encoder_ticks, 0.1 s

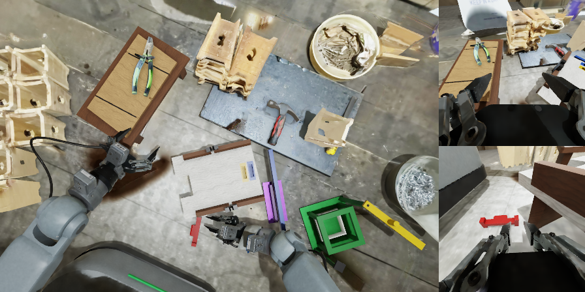R joints -19 51 -84 63 32 36 -30, 240 -75 48, -19 80 -56, 97 23 -1, 29. L joints 92 -76 -27 -116 -11 29 1, 422 200 231, 81 -13 -57, -16 -99 1, 101. Camera 423 -39 1003, 8 4 -100, 41 -91 0
1828,2628,1094,2761,2413,2460,1706,29,3094,1185,1736,734,1927,2378,2056,101

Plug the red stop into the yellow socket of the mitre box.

1826,2630,1095,2760,2412,2462,1708,28,3094,1185,1736,734,1927,2378,2056,101
